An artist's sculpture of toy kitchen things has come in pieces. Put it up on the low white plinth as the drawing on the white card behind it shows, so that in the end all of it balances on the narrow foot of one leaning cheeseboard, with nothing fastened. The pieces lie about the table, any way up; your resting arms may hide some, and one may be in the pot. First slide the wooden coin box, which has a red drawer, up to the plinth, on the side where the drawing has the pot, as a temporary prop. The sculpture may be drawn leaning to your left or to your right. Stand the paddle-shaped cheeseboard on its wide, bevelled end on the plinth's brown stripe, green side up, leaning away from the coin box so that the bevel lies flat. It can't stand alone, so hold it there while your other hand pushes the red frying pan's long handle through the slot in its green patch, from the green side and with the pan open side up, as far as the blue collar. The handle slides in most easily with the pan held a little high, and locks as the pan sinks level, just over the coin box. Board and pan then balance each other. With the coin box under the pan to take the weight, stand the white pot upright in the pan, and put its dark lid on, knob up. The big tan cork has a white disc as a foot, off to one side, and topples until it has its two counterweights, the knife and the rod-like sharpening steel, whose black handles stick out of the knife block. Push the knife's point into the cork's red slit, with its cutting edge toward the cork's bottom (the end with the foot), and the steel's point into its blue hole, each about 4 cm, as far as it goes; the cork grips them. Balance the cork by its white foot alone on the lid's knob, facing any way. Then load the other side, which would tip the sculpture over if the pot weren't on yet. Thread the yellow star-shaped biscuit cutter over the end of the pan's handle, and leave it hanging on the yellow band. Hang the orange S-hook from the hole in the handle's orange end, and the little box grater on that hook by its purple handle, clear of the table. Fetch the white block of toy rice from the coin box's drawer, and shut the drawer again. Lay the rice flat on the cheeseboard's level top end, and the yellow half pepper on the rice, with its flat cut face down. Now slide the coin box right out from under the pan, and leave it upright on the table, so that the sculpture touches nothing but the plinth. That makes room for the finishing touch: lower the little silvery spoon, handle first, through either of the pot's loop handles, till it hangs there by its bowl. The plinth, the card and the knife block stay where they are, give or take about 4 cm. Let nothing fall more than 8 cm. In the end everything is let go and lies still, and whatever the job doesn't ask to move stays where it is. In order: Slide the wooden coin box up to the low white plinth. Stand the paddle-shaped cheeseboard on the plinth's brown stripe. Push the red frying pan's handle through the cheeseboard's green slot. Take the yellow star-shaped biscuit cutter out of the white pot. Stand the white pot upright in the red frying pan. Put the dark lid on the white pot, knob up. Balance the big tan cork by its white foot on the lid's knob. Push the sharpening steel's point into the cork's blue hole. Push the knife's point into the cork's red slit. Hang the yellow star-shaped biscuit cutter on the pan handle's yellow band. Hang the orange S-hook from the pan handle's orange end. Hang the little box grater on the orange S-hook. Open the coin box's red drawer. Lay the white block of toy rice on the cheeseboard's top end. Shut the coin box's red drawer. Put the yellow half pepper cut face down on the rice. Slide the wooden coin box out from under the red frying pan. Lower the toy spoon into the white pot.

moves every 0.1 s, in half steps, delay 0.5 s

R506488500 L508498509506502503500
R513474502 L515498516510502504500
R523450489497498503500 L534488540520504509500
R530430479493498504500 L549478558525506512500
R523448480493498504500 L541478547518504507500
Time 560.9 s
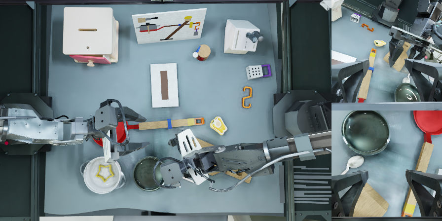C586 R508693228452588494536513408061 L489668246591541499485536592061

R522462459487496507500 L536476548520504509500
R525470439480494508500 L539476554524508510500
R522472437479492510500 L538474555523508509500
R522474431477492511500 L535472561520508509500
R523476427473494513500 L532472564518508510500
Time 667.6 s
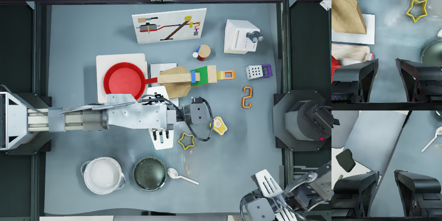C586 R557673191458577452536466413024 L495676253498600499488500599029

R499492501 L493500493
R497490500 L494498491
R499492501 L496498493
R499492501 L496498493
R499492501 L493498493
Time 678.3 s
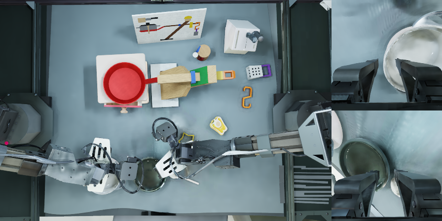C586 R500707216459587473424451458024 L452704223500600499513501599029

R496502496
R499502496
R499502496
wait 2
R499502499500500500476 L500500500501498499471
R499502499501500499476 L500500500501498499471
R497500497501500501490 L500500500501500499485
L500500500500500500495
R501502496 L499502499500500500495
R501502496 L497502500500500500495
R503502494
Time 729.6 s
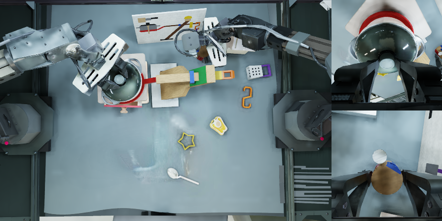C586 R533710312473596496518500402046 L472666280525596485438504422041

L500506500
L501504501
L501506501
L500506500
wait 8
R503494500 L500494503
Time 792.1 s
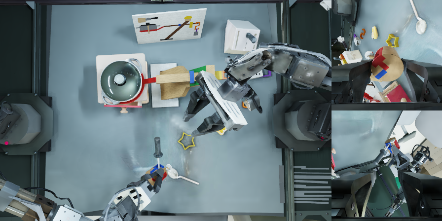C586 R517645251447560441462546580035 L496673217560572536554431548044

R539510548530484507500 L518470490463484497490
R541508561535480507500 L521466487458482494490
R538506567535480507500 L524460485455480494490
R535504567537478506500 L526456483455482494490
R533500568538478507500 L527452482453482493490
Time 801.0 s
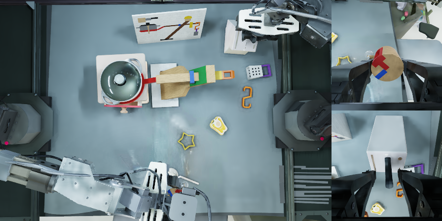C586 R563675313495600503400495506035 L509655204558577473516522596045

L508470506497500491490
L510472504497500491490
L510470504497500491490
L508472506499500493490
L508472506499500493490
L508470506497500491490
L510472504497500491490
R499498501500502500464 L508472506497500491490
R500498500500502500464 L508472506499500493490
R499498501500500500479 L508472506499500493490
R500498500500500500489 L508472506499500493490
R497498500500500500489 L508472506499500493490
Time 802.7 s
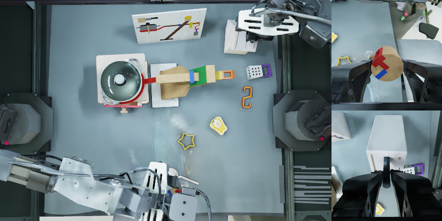C586 R563675312496600503400496506011 L509655204558577473516522596045

L508472506499500493490
L508472506499500493490
L508470506497500491490
L510472504497500491490
L510470504497500491490
L508472506499500493490
L508470506497500491490
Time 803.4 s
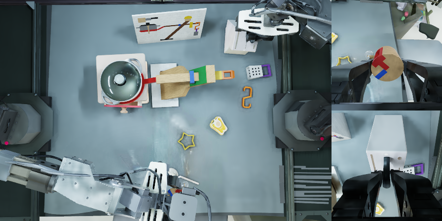C586 R563675312496600503400496506011 L509655204558577473516522596045

L507472504499500493490
L508472506499500493490
R499494499 L507476504499500493490
R497488494 L507476504497500491490
R497476489 L506484503497500491490
R497464483 L504492504499500493490
R499458476 L501496504499500493490
R499454476 L499500504
R499450473 L500498503499500493490
R499446470 L500498503
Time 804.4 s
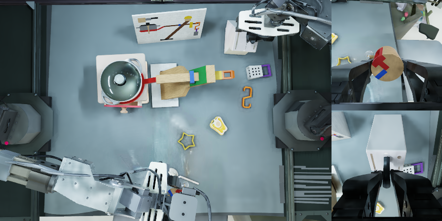C586 R563674311496600502400496507011 L510655204559576473516522596045

R499442467 L501492504
R499440467 L501486504
R507438468500496500490 L501484501
R516440468497492500490 L503480503
R537446472494484503490 L503480503
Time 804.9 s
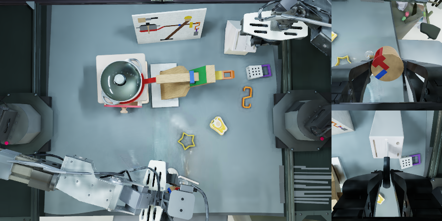C586 R563664305496600502400496507011 L509659205559576473515522596045

R554452472493478504490 L503480500
R550468485494484503490 L503476500
R552474485493482504490 L501478501
R560474478491474506490 L504478501
R555478479491478506490 L503480503
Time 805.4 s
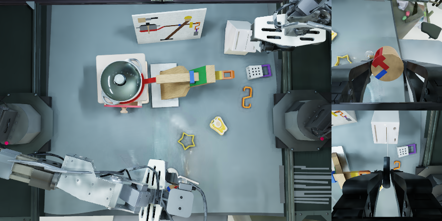C586 R566651296495600500400495501011 L509660205560576473515522596045

R554482472490476507490 L503478500
R553484465489468508490 L503480500
R533490465489464511490 L503480500
R507498468490462513490 L504480501
R476508473490462513490 L503480503
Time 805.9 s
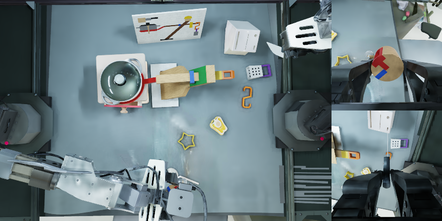C586 R578642292490599496402490483011 L509660205560576473515522596045

R456514478489460514490 L504480501
R445516478490458515490 L503480500
R441518477490458515490 L503480500
R441520474489460517490 L503478500
R441518471489460517490 L503480500
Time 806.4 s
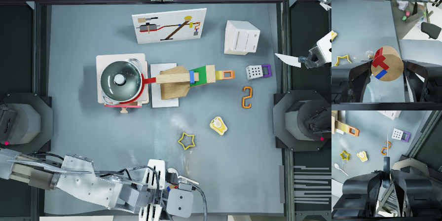C586 R583638284483598488412480457011 L509660205560576473515522596045

R442518467489460517490 L503480500
R442516464490460518490 L503480500
R442516461490460518490 L503484500
R442514459489460520490 L503484500
R445514456487460518490 L504482501
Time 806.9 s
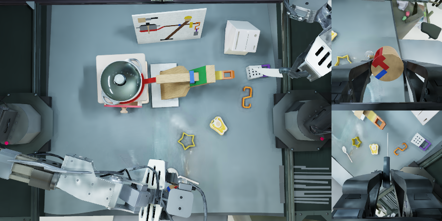C586 R571640279476594478433467434011 L509660205560576473515522596045

R447512452487462518490 L503484500
R447512449489462520490 L503488500
R448512444487462521490 L503492500
R451510442487462521490 L501494501
R452510440486462520490 L501494501
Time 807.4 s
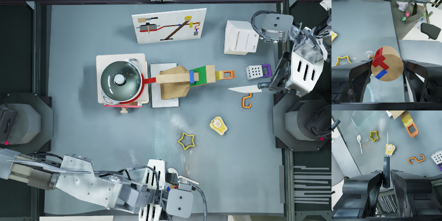C586 R559641270471589465462455419011 L509659205560575473515522596045

R454508436486462520490 L501496501
R454508433484464521490
R457506430486466523490
R462506436486470520490
R472506452489476514490
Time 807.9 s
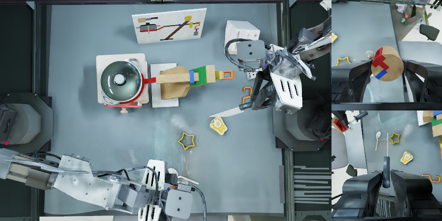C586 R549641259469581450495447416011 L509657205561574473516522596045

R478508460489482511490
R482508465490486510490
R483506466491486508490
R488508470491488506490
R487506476491490506490
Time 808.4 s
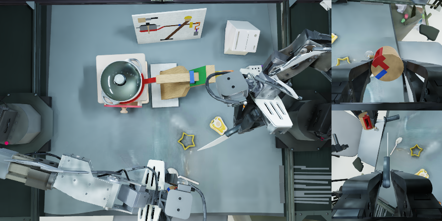C586 R540640245471571436526442423011 L509657205561574473516522596045

R490506484493494504490
R492508486494494503490
R492508483494494503490
R492508480494492503490
R492508483493492501490
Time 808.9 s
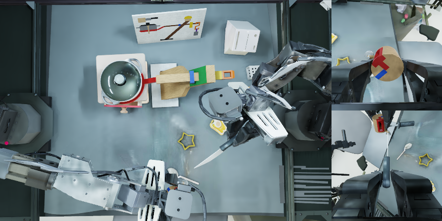C586 R538640239472567432536442427011 L509657205561574473516522596045

R493508490494496500490
R496508496
R497506497
R497506497
R497506497
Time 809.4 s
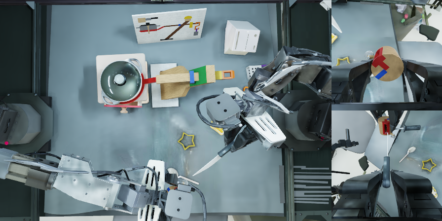C586 R537640236473565429541441430011 L509657205561574473516522596045

R497506497
R497506497
R497506497
R497506497
R497506497
R497506497
R497508497
R497506497
R497506497
R497506497
R497508497
R493506493
R487506487497498500490
R480510480497496500490
R476512479499496499490
R480508486
R482506487
R483506489499498499490
R482506487
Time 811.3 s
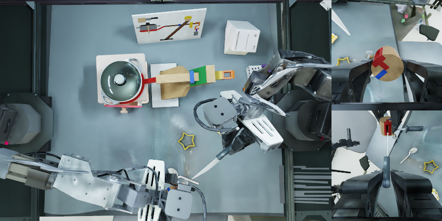C586 R536641234474565429542441431011 L509657205561574473516522596044

R485506490
R485504490
R485504490499498499490
R487506493
R492508497
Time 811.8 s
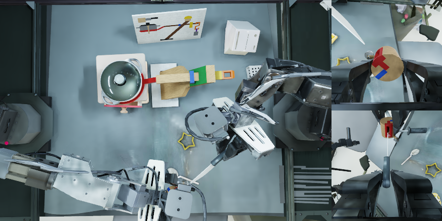C586 R533642231476566428543441432011 L509657205561574473516522596044

R494504500
R496504499
R496504499
R496504499
R496504499
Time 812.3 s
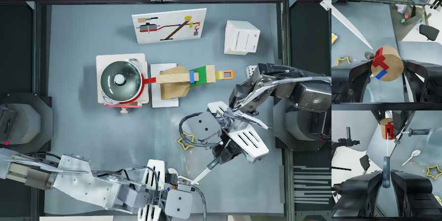C586 R531643229478566428543441432011 L509657205561574473516522596044

R496504499
R496504499
R497504500
hold
hold
hold
R497502500
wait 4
R499504499
R499506496
R494502494
R493500493
R490502490
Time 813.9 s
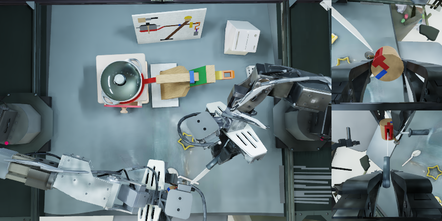C586 R531644229478566428543440433011 L509657205561574473516522596044

R489500489
R489500489
R487500487
R487502487
R487502487
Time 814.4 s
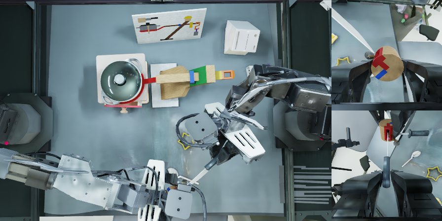C586 R530644229478565428544440433011 L509657205561574473516522596044

R489500489
R490498490
R494498494
R496498496
R499500499
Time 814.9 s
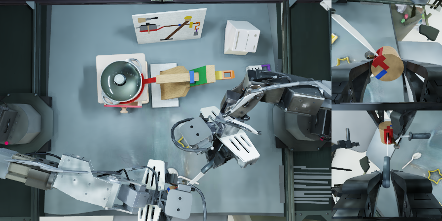C586 R527645226478566428544440433011 L509657205561574473516522596044

R500502500
hold
hold
hold
hold
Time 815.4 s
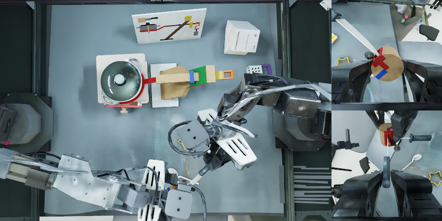C586 R526646225478565428544440433011 L509657205561574473516522596044

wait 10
R496500496
R493498493499500501490
R489500486
R485502481
R482504479
R482504481
R485500484
R483496486
R483496486
R486496489
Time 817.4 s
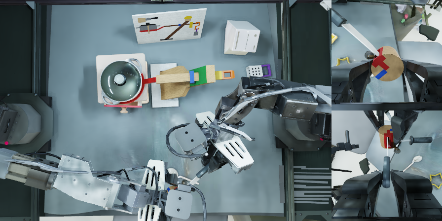C586 R524647223477565427543440433011 L509657205561574473516522596044

R490496493
R492496494
R493498496
R496500496
R494500497
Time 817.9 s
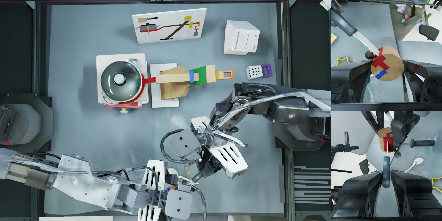C586 R523648221477565427543440433011 L509657205561574473516522596044

R496500496
R496498496
R496498496
R496498496
R496498496
R494498497
R496498496
R494498497
R496498496
R496500496
R496500496
R496500496
R496498496
R496498496
R496498496500500500523
R497500497500500500523
R497498497500498500518
R497494497
R499494499 L499500496
R499492499
R499492499 L499500496
R497492500
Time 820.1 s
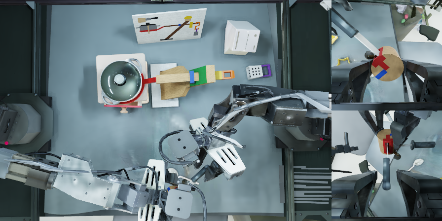C586 R522649220478565427543440433033 L509657205561574473516522596044

R499492499
R497492500
R499492499 L497502497
R497492500
R499492499
R497492497
R497492500
R497492500
R497492497
R499492499
R499492499
R499492499
R500488503
R501482510
R504472521
R505462534
R508458542 L489496508499496504490
R511458543503500503500 L476490515496492507490
R512478530510498499523 L456478527493484510490
R515500519514496494523 L443472539491478511490
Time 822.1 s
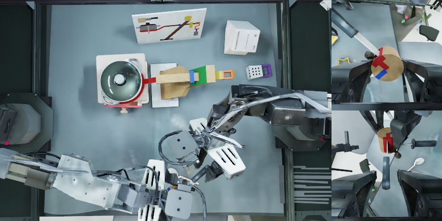C586 R523648221479565427543439434033 L509657205562574473516522596044

R514508511514494494513 L445476538491480511490
R517520503517492492500 L445478541491480511490
R520534497520490489500 L440482548491476514490
R518542496521488487500 L437482550491474514490
R520546497523488486500 L436488549491474514490
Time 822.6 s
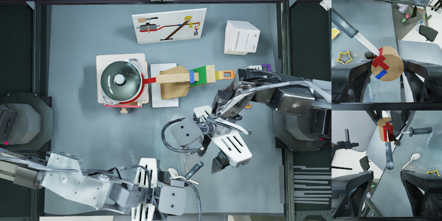C586 R526646228482570430541441431055 L501652208560576474506528596044

R523548500524488487500 L433492549493472516490
R521546499523490486500 L439494546494474514490
R524552504528488486500 L449498548493470516490
R527560507533486485500 L459504555490464518490
R514566511535484485500 L478510558490462518490
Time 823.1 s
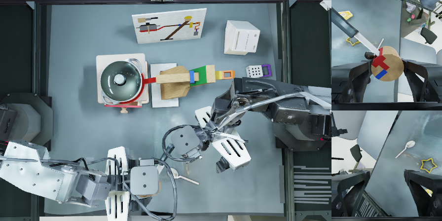C586 R529654228493581441542449425056 L487645217558579479486535593044

R500570511538482485500 L498516558490460518490
R477572511535484488500 L509522552490462518490
R459566510534484492500 L517518548491464517490
R463546508527488496500 L517512537493472513490
R460544505525486497500 L518512535493472513490
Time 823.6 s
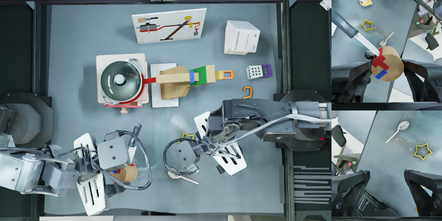C586 R534667230508592461544462419056 L477642226554583486460540582044

R455552505528486497500 L518510538493470513490
R459546504524488499500 L515512535494474511490
R459544501525486500500 L517512537494472511490
R453552501528484500500 L515512541493468513490
R460544500524486502500 L515510538494472511490
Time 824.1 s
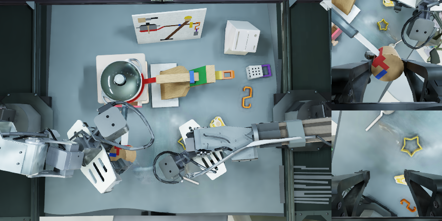C586 R528680231518597482550475417056 L478644234549586491440541569044

R463540497523486503500 L514512543493470513490
R462536498524486504500 L514512545490464513490
R469524500518490504500 L514512554489460514490
R477510497510494504500 L512512555489458514490
R484496501504498504500 L511514557490456515490
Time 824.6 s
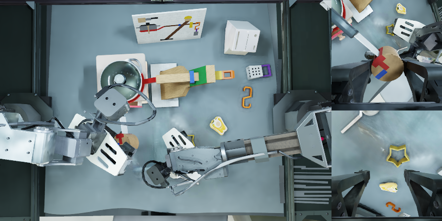C586 R520693231522597504559490420056 L479644241545589496424540551044

R489490500 L509512555490456515490
R491488503 L508512554491458514490
R493486501 L505512557491458514490
R493488499 L504514558491458514490
R493488501 L502514557491456514490
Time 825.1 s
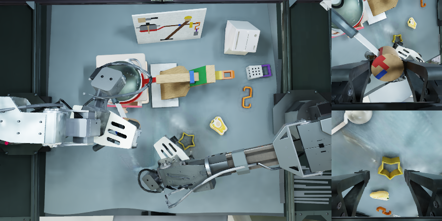C586 R516700231522596515564498423056 L480645251537593501409536520044

R493488501 L502512557491456514490
R493488501 L500512557491456514490
R494488500 L498514558491456514490
R494488500 L497512557491456514490
R493488499 L497512557491456514490
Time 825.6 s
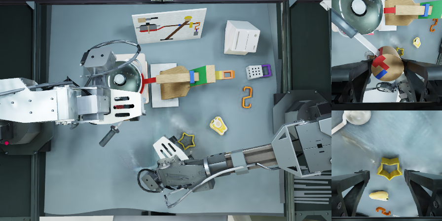C586 R516700231522596515564498423056 L480645260529596504405529490044

R494488500 L494512557491456514490
R494488500 L493514555493456513490
R494488500 L491514554493458513490
R494488500 L494512540496472510490
R494488500 L495510535494476508490
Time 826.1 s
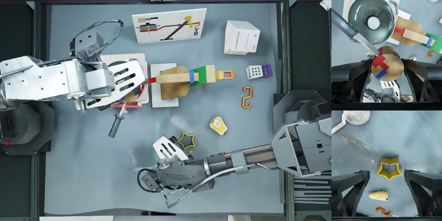C586 R516700231521596516564498423056 L479646271520598505412520457044

R494488500 L496510532494476508490
R497490500 L494512534494474508490
R497490500 L496510530496478507490
R497490500 L497510525496482507490
R497490500 L497512523496484507490
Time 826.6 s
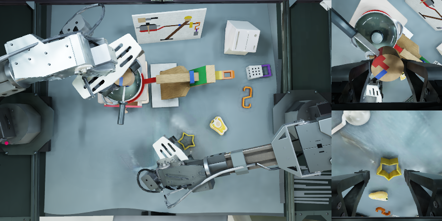C586 R515700231521597516564498423056 L477646279513599505425513435044

R497490500 L496512524496482507490
R497490500 L496510521497484506490
R497490500 L497510517497488506490
R497490500 L498510516497492506490
R497490500 L500510514499494504490
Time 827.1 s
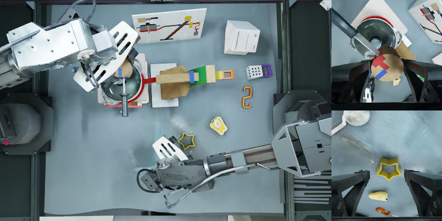C586 R515700231521597516564498423056 L476647284509599504435509424044

R497490500 L501510510499494504490
R497490500 L501510507499496504490
R497490500 L501510510
R497490500 L503510509
R497490500 L503510509
